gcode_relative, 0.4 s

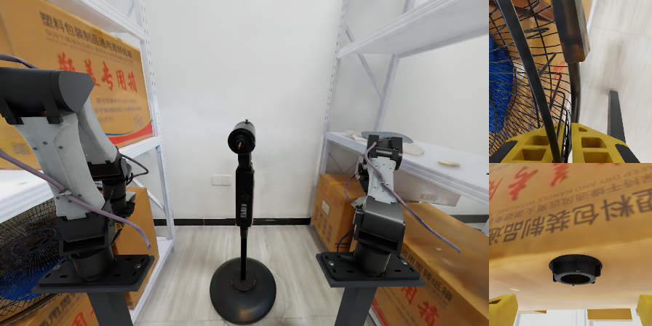R 382 -680 647, -21 -49 -84, 93 -36 -2, 80. L 203 409 727, 14 27 -95, 19 -95 -24, 4. Camera -308 -4 1127, 95 -3 -32, -3 -100 2

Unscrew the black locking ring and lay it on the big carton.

T2 G91 G1 X0.2 Y-0.4 Z0.0 A0.0 B-0.2 C0.1 S0.0
